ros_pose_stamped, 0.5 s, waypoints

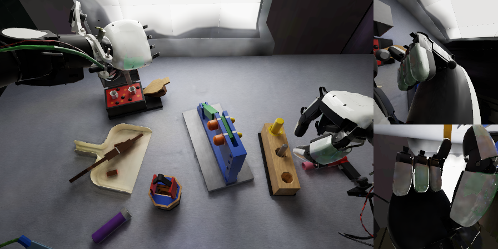R 388 -182 106, 23 84 -49, -96 27 0, 25, tips 47 97 69, 48 47 72, 23 73 8, 36 71 -7, 49 71 -22. L 597 190 131, 24 11 -97, 50 -87 2, 18, tips 28 -95 75, 28 -49 77, 18 -73 13, 35 -70 1, 50 -70 -13. Camera 166 30 500, 57 2 -82, -2 -100 -4
right_pose: {position: {x: 0.3883, y: -0.1821, z: 0.1064}, orientation: {x: -0.524, y: 0.688, z: 0.303, w: 0.401}}
right_gripper: {position: 0.0253}
right_thumb: {thumb_x: 0.0470, thumb_y: 0.0972, thumb_z: 0.0693}
right_index: {index_x: 0.0477, index_y: 0.0466, index_z: 0.0719}
right_middle: {middle_x: 0.0232, middle_y: 0.0727, middle_z: 0.0084}
right_ring: {ring_x: 0.0363, ring_y: 0.0714, ring_z: -0.0073}
right_little: {little_x: 0.0490, little_y: 0.0712, little_z: -0.0217}
left_pose: {position: {x: 0.5973, y: 0.1901, z: 0.1312}, orientation: {x: -0.957, y: -0.258, z: -0.130, w: 0.023}}
left_gripper: {position: 0.0185}
left_thumb: {thumb_x: 0.0281, thumb_y: -0.0955, thumb_z: 0.0747}
left_index: {index_x: 0.0278, index_y: -0.0488, index_z: 0.0770}
left_middle: {middle_x: 0.0178, middle_y: -0.0732, middle_z: 0.0126}
left_ring: {ring_x: 0.0347, ring_y: -0.0701, ring_z: 0.0012}
left_little: {little_x: 0.0504, little_y: -0.0704, little_z: -0.0132}

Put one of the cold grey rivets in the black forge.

right_pose: {position: {x: 0.3883, y: -0.1822, z: 0.1064}, orientation: {x: -0.524, y: 0.688, z: 0.303, w: 0.401}}
right_gripper: {position: 0.0316}
right_thumb: {thumb_x: 0.0470, thumb_y: 0.0965, thumb_z: 0.0691}
right_index: {index_x: 0.0477, index_y: 0.0474, index_z: 0.0717}
left_pose: {position: {x: 0.5978, y: 0.1921, z: 0.1209}, orientation: {x: -0.957, y: -0.258, z: -0.127, w: 0.025}}
left_gripper: {position: 0.0000}
left_thumb: {thumb_x: 0.0281, thumb_y: -0.0956, thumb_z: 0.0747}
